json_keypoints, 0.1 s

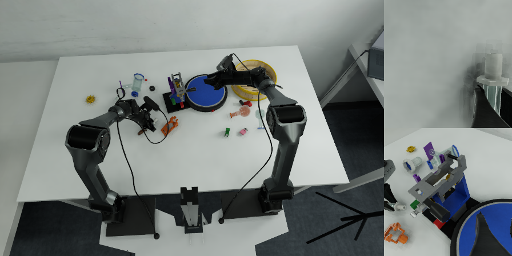R 489 -102 162, 38 81 -45, 83 -51 -21, 27. L 359 176 18, 17 -20 -97, -75 -66 1, 16. Camera -144 -4 924, 46 -1 -89, -6 -100 -1
{"right": {"points": [442.8, -199.1, 215.7, 469.1, -90.0, 166.9, 508.5, -114.4, 156.7]}, "left": {"points": [338.4, 200.3, 134.2, 345.5, 164.5, 18.5, 372.2, 188.3, 18.3]}}

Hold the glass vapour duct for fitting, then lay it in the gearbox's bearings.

{"right": {"points": [442.8, -198.9, 215.9, 468.9, -89.7, 167.1, 508.9, -114.4, 156.9]}, "left": {"points": [339.0, 201.1, 160.3, 351.6, 170.2, 44.6, 367.6, 184.4, 44.5]}}
